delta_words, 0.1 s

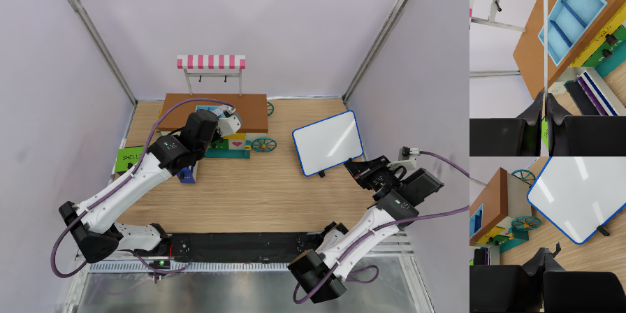R 358 615 326, -13 33 93, 71 69 -15, 0. L -122 553 443, 10 47 88, 47 75 -46, 3. Camera 863, -2 86 51, 100 2 0

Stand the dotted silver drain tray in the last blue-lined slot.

R left 7 up 3 tipaway 1 ccw 3 tipleft 2 L left 7 down 9 near 32 tipnear 10 ccw 12 tipright 6 close 3
